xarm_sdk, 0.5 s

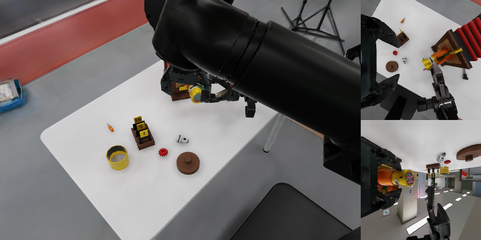R 535 1 115, 71 70 -2, 0 2 100, 66. L 471 119 179, 5 -8 -100, -86 -50 0, 90. Camera 73 535 789, 45 -44 -77, -70 -71 0
right.set_servo_cartesian([534.5, 0.6, 115.5, 90.9, 1.1, 134.5])
right.set_gripper_position(603)
left.set_servo_cartesian([471.5, 119.2, 178.6, -179.9, -5.1, -59.7])
left.set_gripper_position(824)

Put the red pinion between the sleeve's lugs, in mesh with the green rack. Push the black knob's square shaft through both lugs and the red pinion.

right.set_servo_cartesian([534.1, -0.8, 112.0, 91.5, 1.1, 134.5])
right.set_gripper_position(688)
left.set_servo_cartesian([471.4, 119.0, 178.7, -179.9, -5.1, -59.8])
